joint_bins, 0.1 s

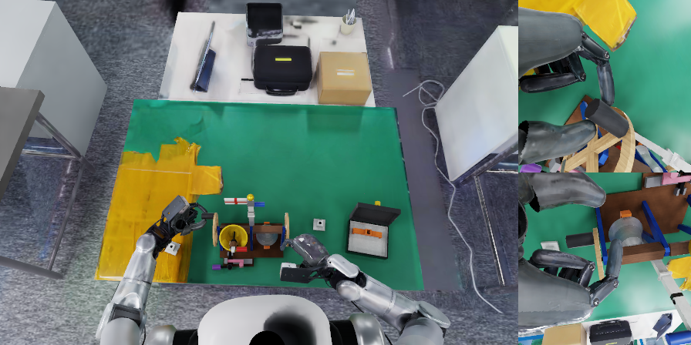R joints -20 -37 54 -119 15 5 27, 299 -82 200, 2 60 -80, 94 26 22, 36, tips 74 130 69, 41 135 144, 26 99 68, 2 107 71, -20 113 68. L joints -24 21 -21 -68 22 -28 8, 445 182 160, -4 -98 -21, -100 3 9, 19, tips 47 -127 83, 6 -127 145, -8 -97 68, -29 -99 69, -49 -98 67. Camera 79 14 1326, 41 -2 -91, -3 -100 1

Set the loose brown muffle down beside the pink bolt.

126 121 137 128 148 138 131 100 128 128 128 128 128 128 128 128 128 128 128 128 128 128 128 134 130 130 117 131 130 134 0 128 128 128 128 128 128 128 128 128 128 128 128 128 128 128
